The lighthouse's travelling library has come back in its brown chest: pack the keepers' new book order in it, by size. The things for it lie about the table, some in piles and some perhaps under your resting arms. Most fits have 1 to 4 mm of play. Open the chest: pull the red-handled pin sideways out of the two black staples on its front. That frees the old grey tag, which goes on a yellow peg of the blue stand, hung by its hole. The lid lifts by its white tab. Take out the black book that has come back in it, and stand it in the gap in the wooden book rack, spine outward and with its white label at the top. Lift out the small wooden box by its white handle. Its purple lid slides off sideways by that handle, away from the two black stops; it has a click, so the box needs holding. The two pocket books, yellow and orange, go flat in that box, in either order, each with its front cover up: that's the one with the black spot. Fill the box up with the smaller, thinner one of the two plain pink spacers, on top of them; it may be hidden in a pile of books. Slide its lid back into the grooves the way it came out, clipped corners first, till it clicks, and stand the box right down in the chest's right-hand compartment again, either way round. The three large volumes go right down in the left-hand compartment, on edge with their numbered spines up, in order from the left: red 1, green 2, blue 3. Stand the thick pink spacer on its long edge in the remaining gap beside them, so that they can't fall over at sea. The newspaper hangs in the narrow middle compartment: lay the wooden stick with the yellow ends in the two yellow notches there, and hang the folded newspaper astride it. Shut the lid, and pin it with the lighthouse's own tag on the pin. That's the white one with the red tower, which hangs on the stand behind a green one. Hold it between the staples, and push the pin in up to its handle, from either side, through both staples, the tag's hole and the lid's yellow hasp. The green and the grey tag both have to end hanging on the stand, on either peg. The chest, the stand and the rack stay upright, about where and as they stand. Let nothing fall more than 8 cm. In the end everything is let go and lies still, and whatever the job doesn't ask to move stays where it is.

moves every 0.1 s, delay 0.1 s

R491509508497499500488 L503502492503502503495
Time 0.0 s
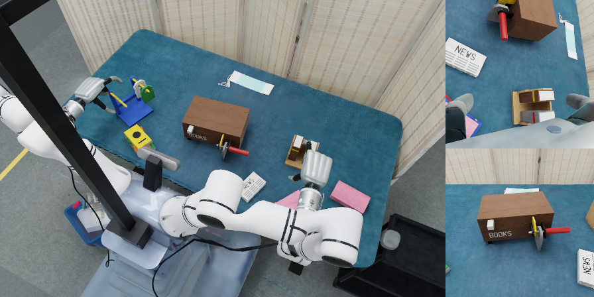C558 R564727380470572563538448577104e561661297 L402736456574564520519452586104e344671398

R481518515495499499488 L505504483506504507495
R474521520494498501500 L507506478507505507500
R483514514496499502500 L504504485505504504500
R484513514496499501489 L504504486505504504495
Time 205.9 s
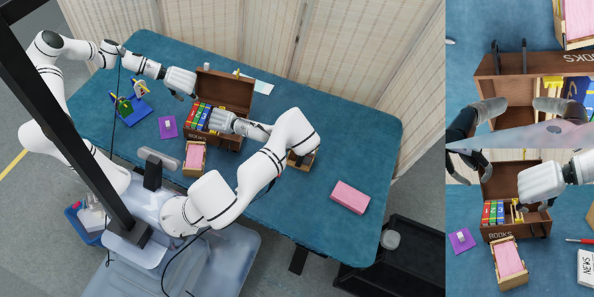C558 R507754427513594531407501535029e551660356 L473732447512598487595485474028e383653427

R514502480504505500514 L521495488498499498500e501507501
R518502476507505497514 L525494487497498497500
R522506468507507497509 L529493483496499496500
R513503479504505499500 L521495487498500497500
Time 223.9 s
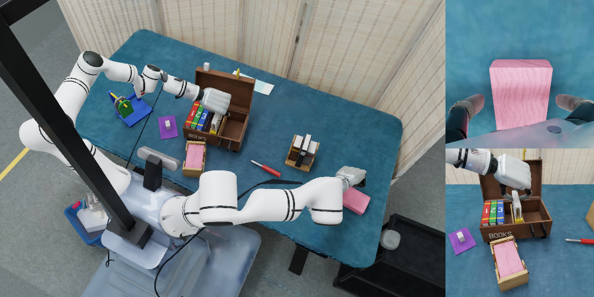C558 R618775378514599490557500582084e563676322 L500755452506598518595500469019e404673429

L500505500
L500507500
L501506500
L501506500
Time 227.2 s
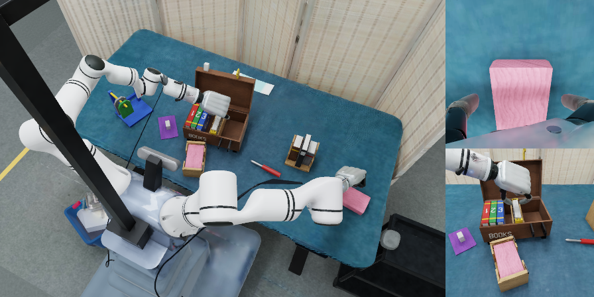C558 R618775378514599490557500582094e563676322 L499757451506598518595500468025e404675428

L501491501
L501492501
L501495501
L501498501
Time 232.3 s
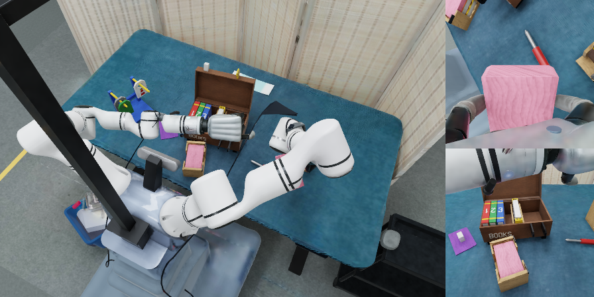C558 R559746391447585510578544545075e556638335 L522722407561573529576456452046e392709409

R476482521503507511490
R476482521502507511490
R476481524502507511490
R478482524502507510490
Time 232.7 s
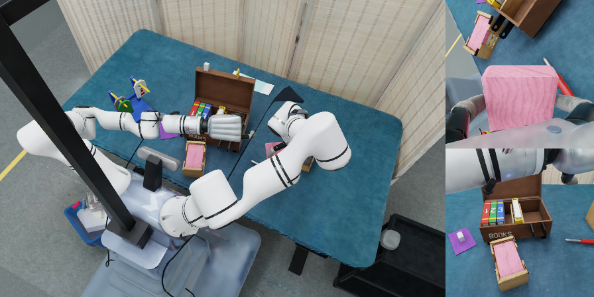C558 R549740399436575518574555538075e555635337 L522722407561573529576456452046e392710409

R480483524502507511490
R480484525502506512490
R482484525502506510490
R488490516501504506490
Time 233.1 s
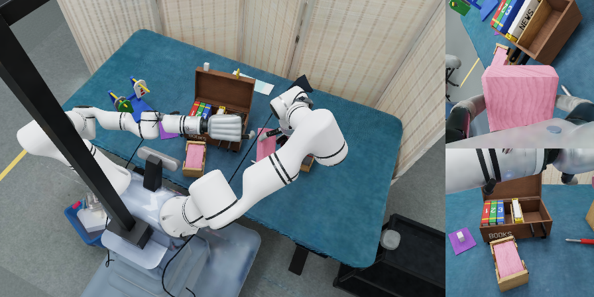C558 R542733409428564526569565533075e554636340 L522722407561573529576456452046e392710409

R490492512501503505490
R491492512501503506490
R490491513501502506490
R492493511501502504490
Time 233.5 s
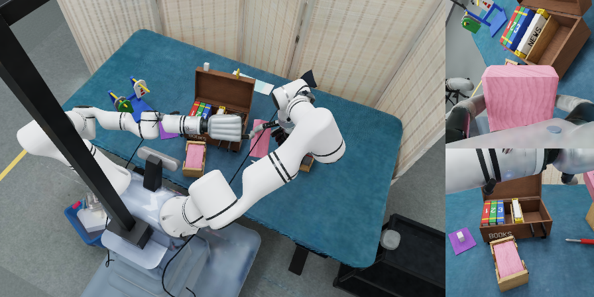C558 R538730413424558529565570531075e554637341 L522722407561573529576456452046e392710409

R493495508501502503490
R494495507501502503490
R494495507500501503490
R495495507500501502490
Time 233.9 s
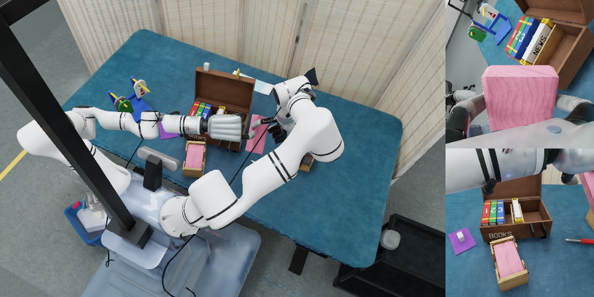C558 R536729416422555531563572530075e554638342 L522722407561573529576456452046e392710409

R494495507501501503490
R495496506
R497498503
hold
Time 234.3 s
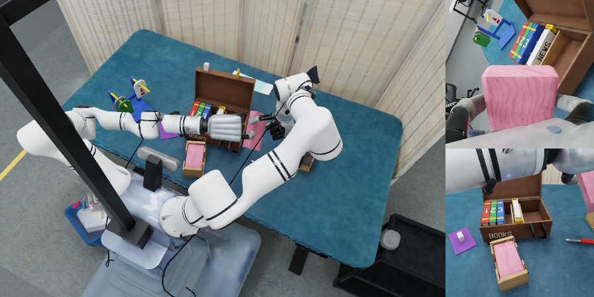C558 R535728418421552533561573530075e554638343 L522722407561573529576456452046e392710409

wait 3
L504505502500500501500
L508509503500499502500
L507507502
L506505501
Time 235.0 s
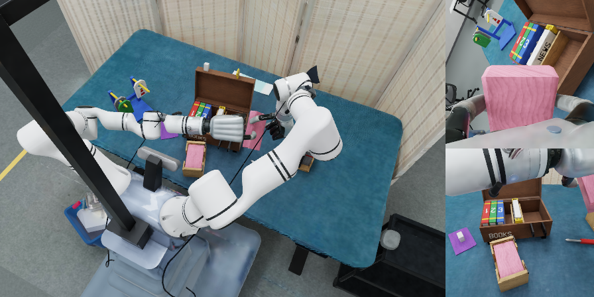C558 R535727418421552533561573530075e554638343 L523725407560574530577457453046e394710409

L506506502501499501500
L506505501
L504502500
L504503501
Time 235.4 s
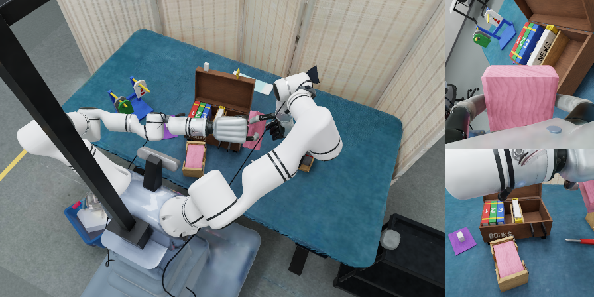C558 R535727418421552533561573530075e554638343 L525727408559575531578458453046e396711408

L505504501
L505504501500500501500
L504502500
L503502500
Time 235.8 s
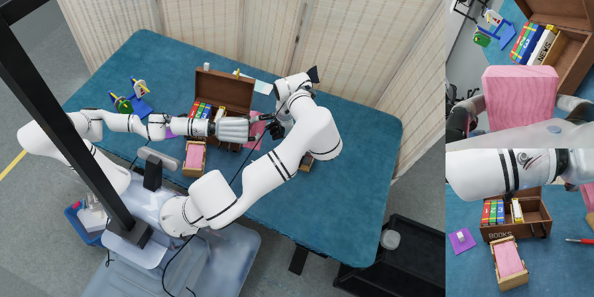C558 R535727418421552533561573530075e554638343 L527728409558575531578459453046e398711408

L502502500500500501460
L501500500500500500460
L501499499500500500475
L501499499500500500481
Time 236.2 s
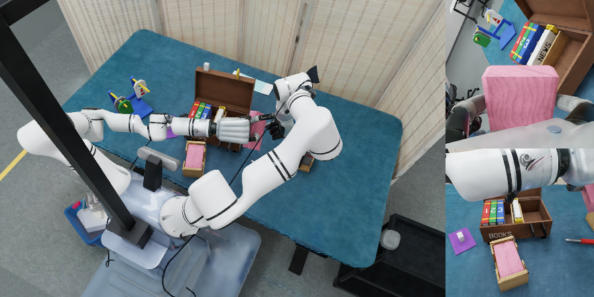C558 R535727418421552533561573530076e554638343 L527729409558575531579459454026e398711408

L501499499500500500481
L501499499500500500481
hold
hold
hold
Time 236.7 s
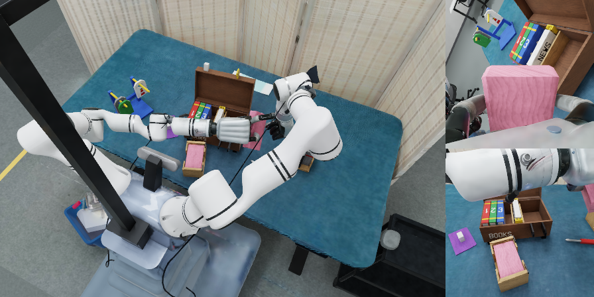C558 R535727418421552533561573530076e554638343 L527729409558575531579459454026e398711408

hold
R500500500500501500532
R500500500500501500532
R500500500500500500524
R501500500500500500506
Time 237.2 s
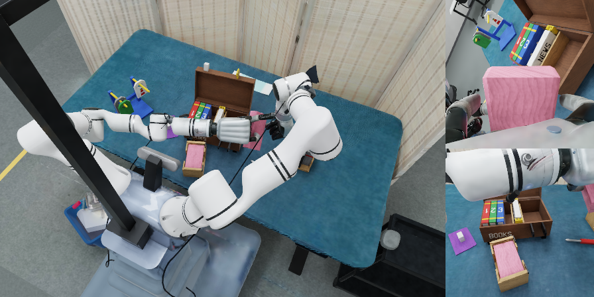C558 R534727418421552533561573530093e554638343 L527729409558575531579459454027e399711408

hold
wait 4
R508496497
R515491494
R520488493
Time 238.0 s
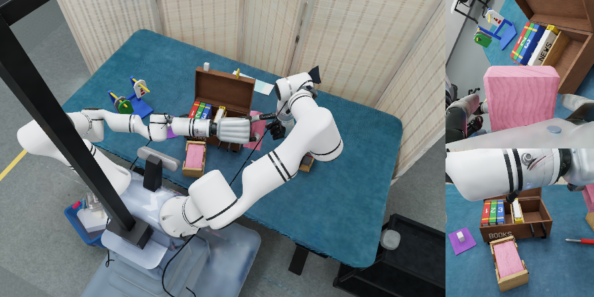C558 R537726417421552533561573530093e554638342 L527729409558575531579459454027e399711408

R518488493
R518488493
R518488492
R511493496 L488502509498502503490
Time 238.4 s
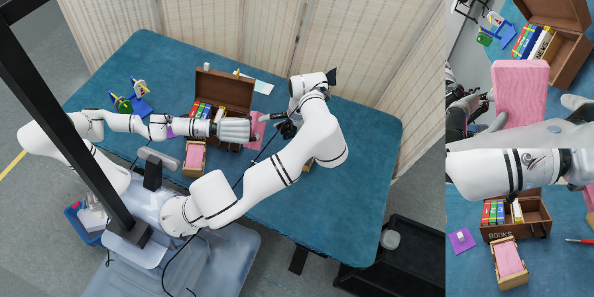C558 R544721414421552533561573530093e555637338 L527729409558575531579459454027e397709410

R504498499 L476504518497503506490
L470506526498503507490
L481505516498502505490
L483503518498500507490
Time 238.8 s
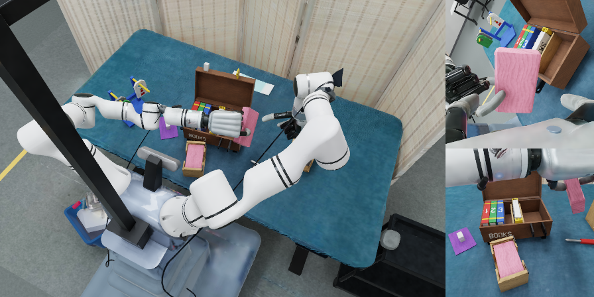C558 R546720414422552533561573530093e555636337 L518730416553581526580463452027e392699417

L478504522496499510490
L474503530497498511490
L483503520498498508490
L484502519498498508490
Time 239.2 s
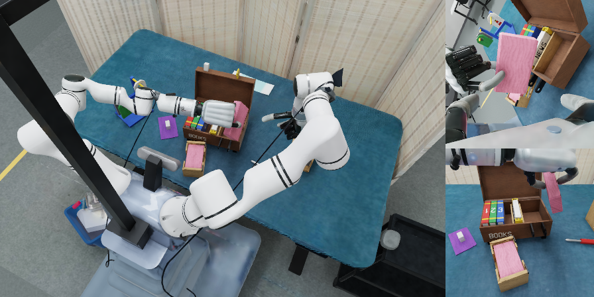C558 R545720414421552533561573530093e555636337 L510731425542588522585471456027e388687424

L479504522496498510490
L474503531497497512490
L484502520499498508490
L485503520499497507490
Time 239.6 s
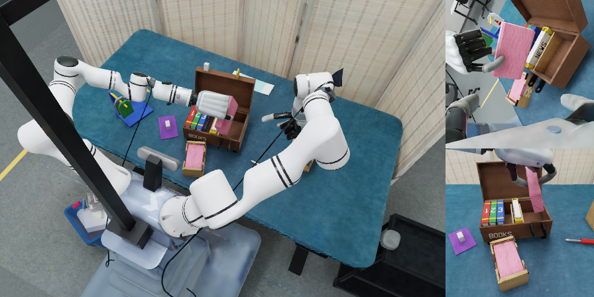C558 R546720413421552533561573530093e555636337 L503732433529594518589480459027e387673428

L480507522496496510490
L478507529497496511490
L486504519499498507490
L490507513499498505490
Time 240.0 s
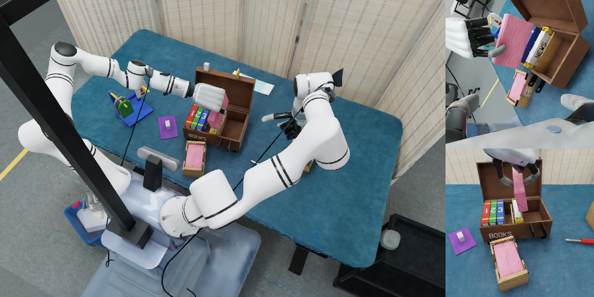C558 R546720413421552533561573530093e555636337 L496735440517598514593489464027e389664429

L491510512498497506490
L491510514499496506490
L494508511500497504490e502499500
L494507509500497503490e501501500
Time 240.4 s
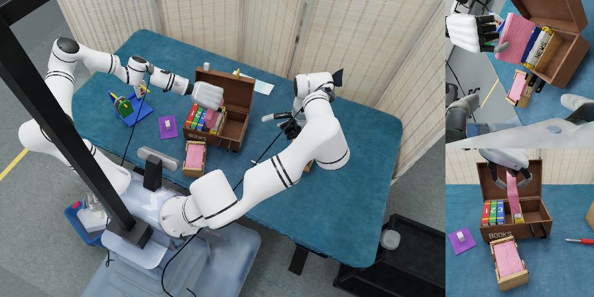C558 R546720413421552533561573530093e555636337 L493739443509599511594495467027e391661429

L495505509500498503490
L495505508500498503490
L496504508500498502490
L496505508500498502490
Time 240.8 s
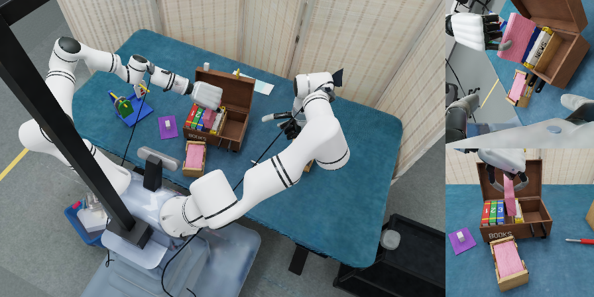C558 R546720413421552533561573530094e555636337 L491741445506599511595498469027e392660429

L496504507500498502490
L498502504
L499500503
L500500503
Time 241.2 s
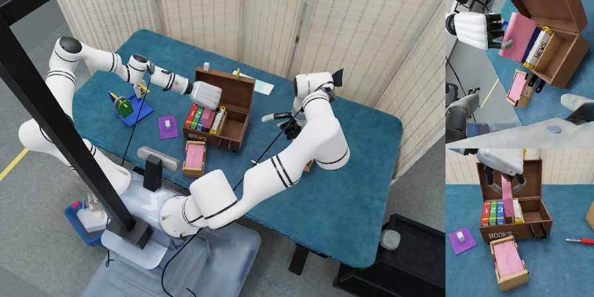C558 R546720413421552533561573530094e555636337 L491742446504599511595500470027e393660430

L500500503
L500500503
L500500502
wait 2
L499500501498499502490
L498501500495499504490
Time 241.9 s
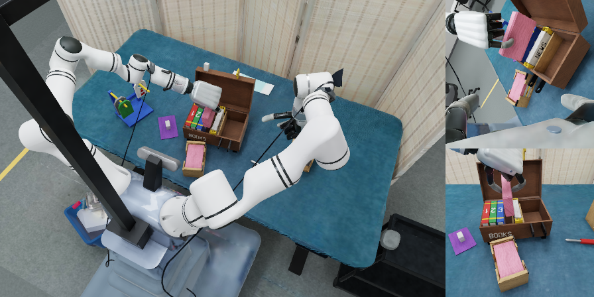C558 R546720413421552533561573530094e555636337 L490742446503600509596500471027e394660430

L499503501497500502490
L499506502
L499505500
L500505499
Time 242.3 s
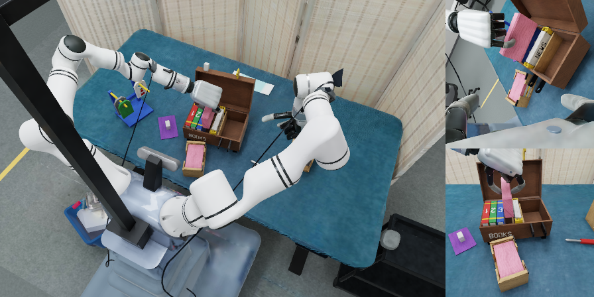C558 R546720413421552533561573530094e555636337 L490744447501600507596501472027e396659430

L500506500
L500505500
L499505500
L499507500
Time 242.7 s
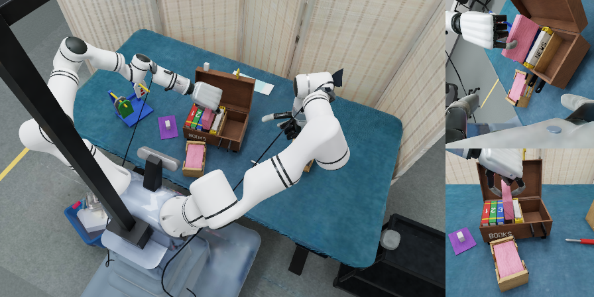C558 R546720413421552533561573530094e555636337 L490746447501600507596501471027e396661430

L500505500
L499503500
L498504500
L496506500
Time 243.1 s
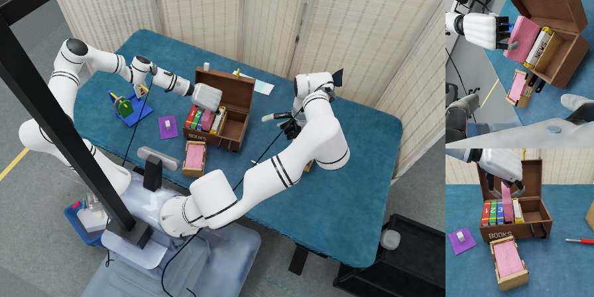C558 R546720413421552533561573530094e555636337 L490748447501600507596501471027e396662430

L496506501
L497504499
L498502496
L500503498496500501490
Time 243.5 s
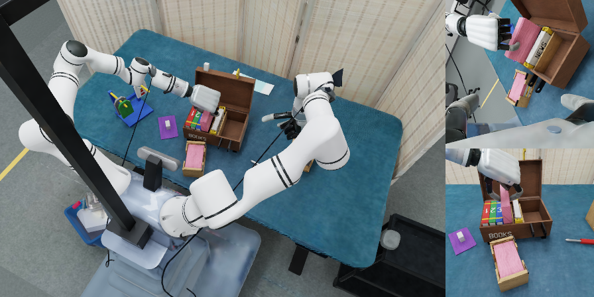C558 R546720413421552533561573530094e555636337 L489749446501600507596501471027e396663430

L501505502493500502490
L501506503493501503490
L501506503493501503490
L501507501496501501490
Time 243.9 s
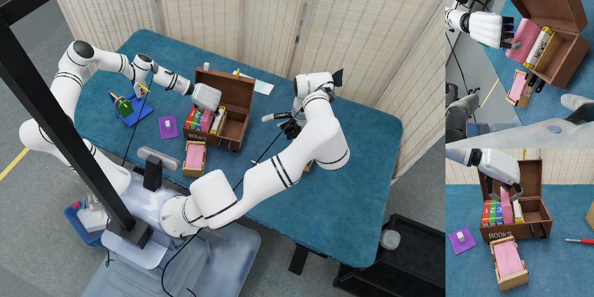C558 R546720413421552533561573530094e555636337 L489751448497600496596502472027e400664430

L500508500
L499507499
L499507500
L499508500
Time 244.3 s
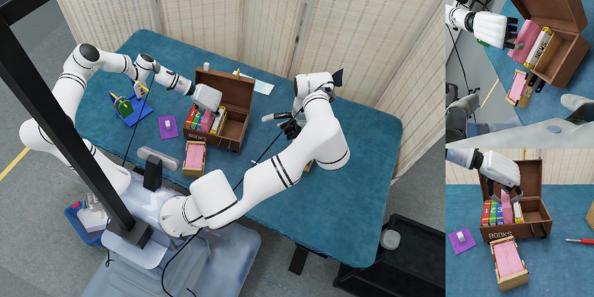C558 R546720413421552533561573530094e555636337 L489753448497600496596501471027e403666429

L499506500
L499506500
L499507500
L499507499
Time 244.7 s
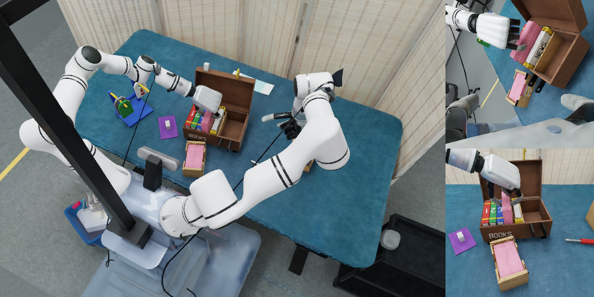C558 R546720413421552533561573530094e555636337 L490756448497600496596501471027e403668429

L499506499
L499507500
L499506500
L499507500
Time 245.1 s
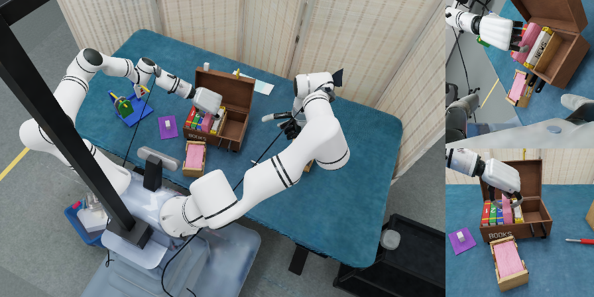C558 R546720413421552533561573530094e555636337 L490758448497600496596501471027e404670429

L499508500
L499506500
L499503500
L499502500
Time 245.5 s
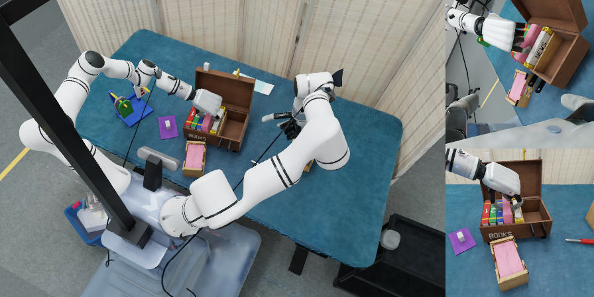C558 R546720413421552533561573530094e555636337 L490759448497600496596501471027e404672429

L499501499
hold
hold
hold
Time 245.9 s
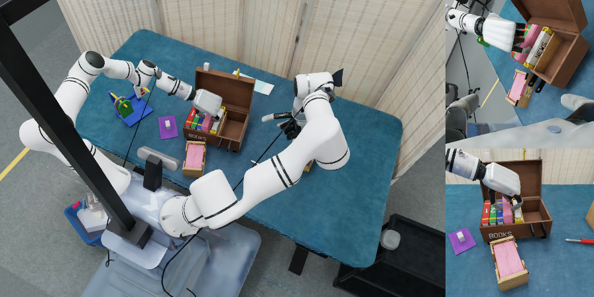C558 R546720413421552533561573530094e555636337 L489760448497600495596501471027e404672429

hold
L499500500500500500519
L499500500500500500519
L500500500500500501513
hold
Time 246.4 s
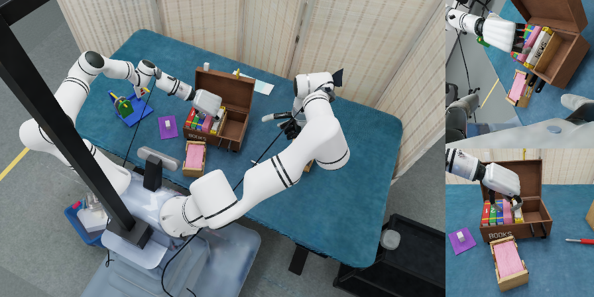C558 R546720413421552533561573530094e555636337 L489760448497600495596501471031e404672429

hold
hold
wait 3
L500487500
L500475500
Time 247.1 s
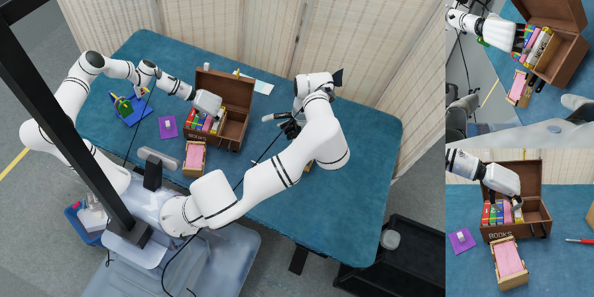C558 R546720413421552533561573530094e555636337 L489758448496600495596502471032e403670429

L490475510502497498500
L479482518503494498500
L480492516502494499500
L482497515503495498500
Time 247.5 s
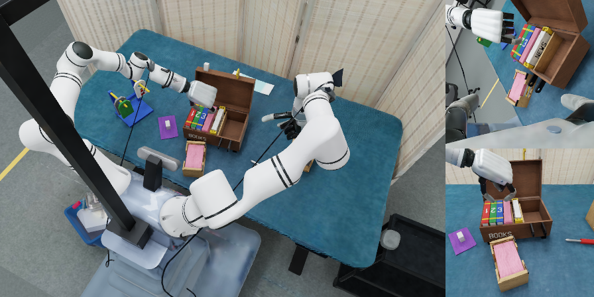C558 R546720413421552533561573530094e555636337 L483751454498600499597502477032e396664430

L477502516504494498500
L470504523504491498500
L483501513502494498500
L482504509502494498505
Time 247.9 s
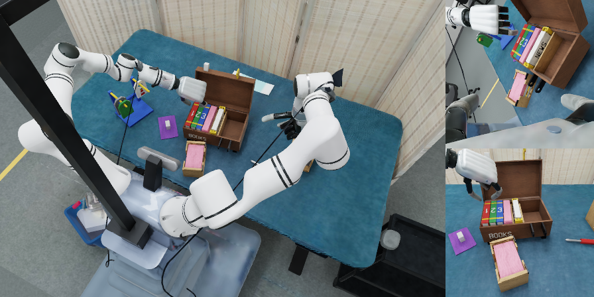C558 R546720413421552533561573530094e555636337 L474752461500600505599501485032e386666428

L476507510505493498505
L465511515505490499500
L468513508505490499500
L469516502507490499500e460532476
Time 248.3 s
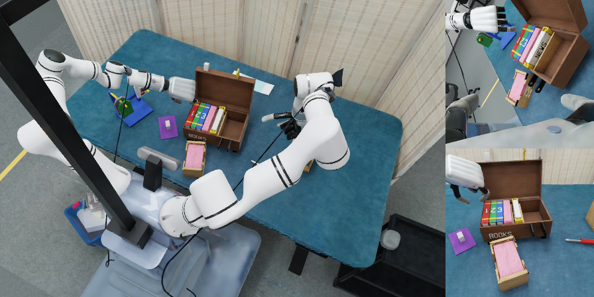C558 R546720413421552533561573530094e555636337 L463755466501599514600500496034e374672424

L470519498506490498500e461539470
L474521494507491499500
L479524488507491500500
L484524484505492499500
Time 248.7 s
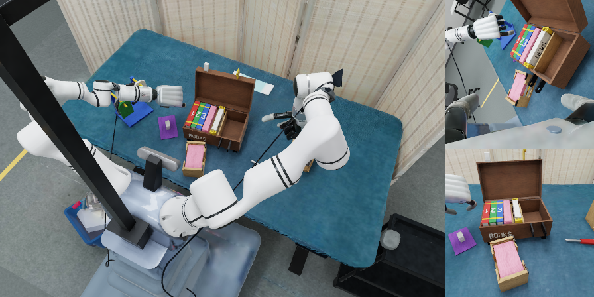C558 R546720413421552533561573530094e555636337 L451764464498597526600500508034e362686413

L490515489502494499500
L494511490502496500505
L497511490503497500505
L496513489502497500500
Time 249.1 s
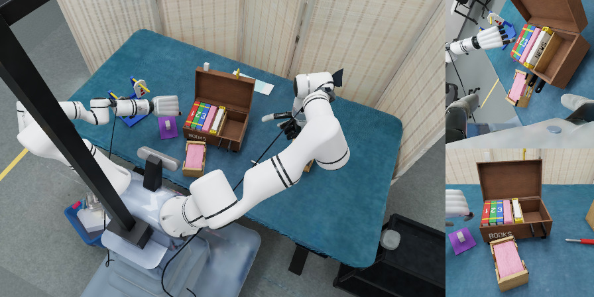C558 R546720413421552533561573530094e555636337 L447771460496595530599500514035e358696402

L497510491501497500500
L498507493501498500500
L499506494
L499505495501498499500
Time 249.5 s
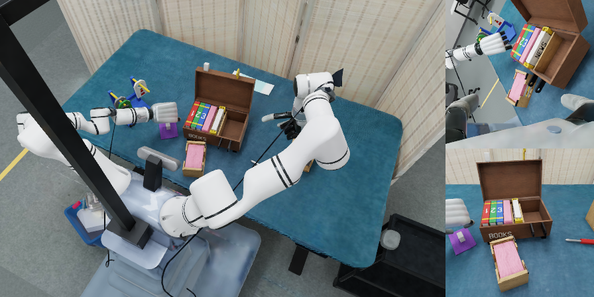C558 R546720413421552533561573530094e555636337 L446774457494595532599501516035e358702396

L499505495
L499505495501498500500
L499505496
L500503497
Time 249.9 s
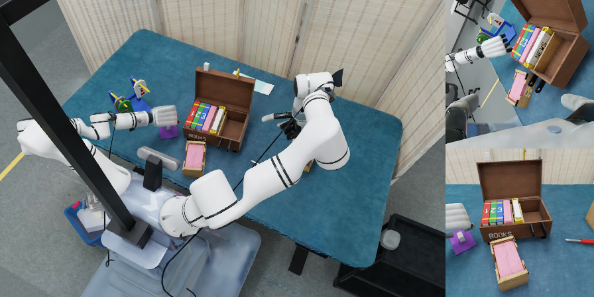C558 R546720413421552533561573530094e555636337 L445777455493594533598501518035e358705392

hold
hold
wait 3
L500505502
L499509504
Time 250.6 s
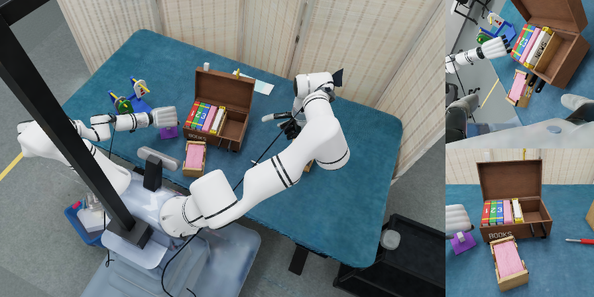C558 R546720413421552533561573530094e555636337 L445778455494594533598500519035e358706391

L500507503
L502505503
L502506503501500500500
L501506503
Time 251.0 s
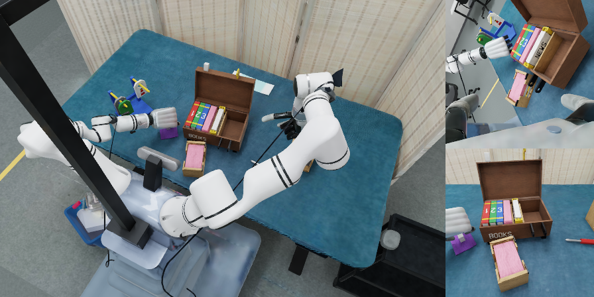C558 R546720413421552533561573530094e555636337 L445781456493594534598501519035e360707391

L501505502
L500506502500499500500
L501503501
L502502501
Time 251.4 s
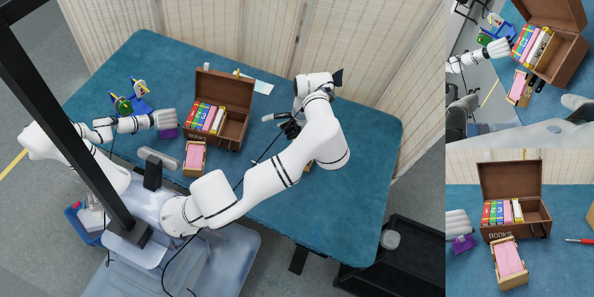C558 R546720413421552533561573530094e555636337 L445783457493594534598500520035e361709390

L500503502
L501502501
hold
L502499500
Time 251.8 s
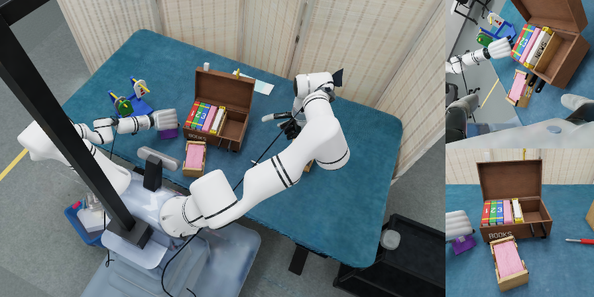C558 R546720413421552533561573530094e555636337 L445784457492594533598501520035e362709390

hold
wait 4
L500499500500500500461
L500499500500500500461
R496506498497506505500 L497488491498503500490
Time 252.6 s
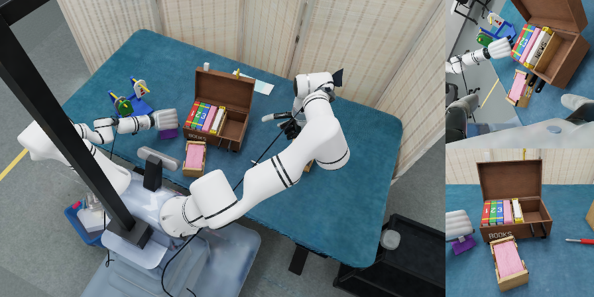C558 R546720413421552533561573530094e555637337 L445783457493594534598500520017e361708391

R492512497494512510500 L493477482496505501490
R494510497495508507500 L493484487497504502490
R496508498497506505500 L490495482496505503490
R495508499497508506500 L487497472493508503490
